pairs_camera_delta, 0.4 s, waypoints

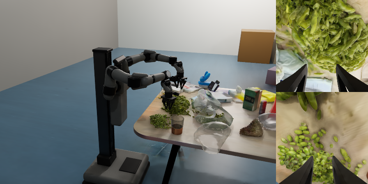R 227 120 1841, 2 94 33, 72 21 -66, 28. L 340 -38 2021, 0 94 34, -66 -26 71, 44. Base. Camera 830, 0 -94 -34

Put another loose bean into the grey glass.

R: position x=-16 y=+24 z=+53 rotation rx=+0.8 ry=-0.5 rz=+2.2 grip=+1 | L: rotation rx=+0.0 ry=-0.1 rz=-0.1 grip=+1 | base forward=+0 left=+0 turn_left=+0.0
